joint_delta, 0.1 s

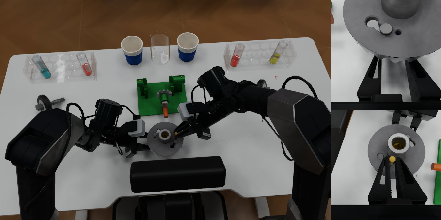R joints 31 115 -76 28 47 -63, 271 -34 111, -18 76 -62, 97 22 -1, 8. L joints -27 122 -44 -25 -52 48, 279 47 25, -4 -86 -50, -100 5 0, 28. Camera -31 16 819, 47 -2 -88, -7 -100 -1

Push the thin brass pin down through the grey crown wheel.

R500505510487500500492 L500500500500500500472
